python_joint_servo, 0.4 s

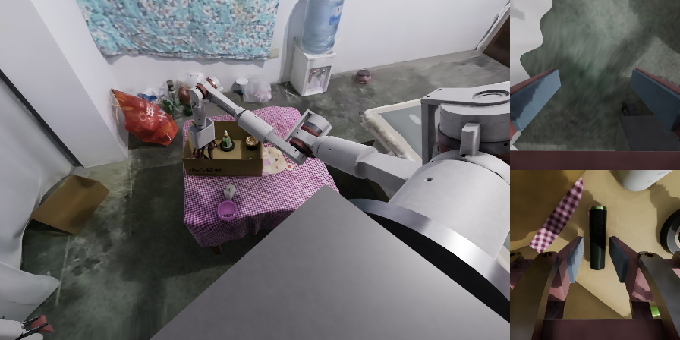R joints 150 -78 -115 -44 27 94 6, 709 -328 29, 9 0 -100, 3 -100 0, 32. L joints -100 -85 105 -96 -8 103 -16, 536 386 -43, 2 -2 -100, -1 -100 2, 78. Torso joints 291. Base. Head -42 51. Camera 99 -38 781, 45 -41 -79, -67 -74 0
right.servo_j([2.624, -1.361, -2.008, -0.762, 0.473, 1.647, 0.109])
right.gripper.move(0.032)
left.servo_j([-1.740, -1.492, 1.841, -1.672, -0.137, 1.790, -0.279])
left.gripper.move(0.078)
torso.move(0.291)
base.move(0.000, 0.000, 0.000)
head.move(-0.732, 0.893)

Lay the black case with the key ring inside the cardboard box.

right.servo_j([2.586, -1.275, -1.950, -0.975, 0.496, 1.820, -0.060])
right.gripper.move(0.054)
base.move(0.000, 0.000, 0.002)
head.move(-0.730, 0.891)
